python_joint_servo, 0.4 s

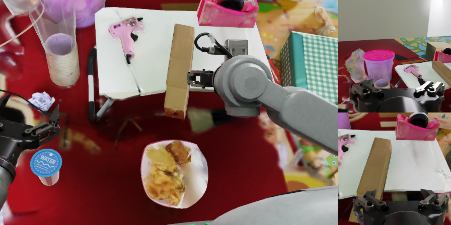R joints -20 66 -32 102 100 -28 87, 534 -64 320, 60 -9 -80, -5 -100 8, 97. L joints 97 -71 -58 -117 -23 12 29, 424 340 394, 93 -24 -27, -24 -97 1, 97. Camera 3 205 1080, 49 -17 -86, -9 -99 15
right.servo_j([-0.341, 1.155, -0.566, 1.784, 1.742, -0.487, 1.519])
right.gripper.move(0.097)
left.servo_j([1.690, -1.245, -1.009, -2.034, -0.402, 0.203, 0.498])
left.gripper.move(0.097)

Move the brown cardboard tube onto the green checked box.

right.servo_j([-0.116, 1.273, -0.841, 1.605, 1.861, -0.257, 1.527])
